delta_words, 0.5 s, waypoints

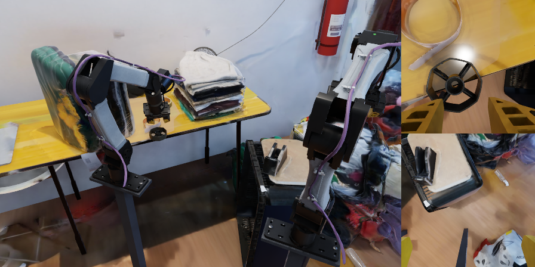R 436 423 728, 17 90 41, 91 2 -41, 93. L -171 638 1002, 1 92 39, 99 -6 12, 36. Camera 721, 0 57 82, 100 0 0

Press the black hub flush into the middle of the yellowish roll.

L left 10 down 29 away 9 tipaway 1 ccw 6 close 1
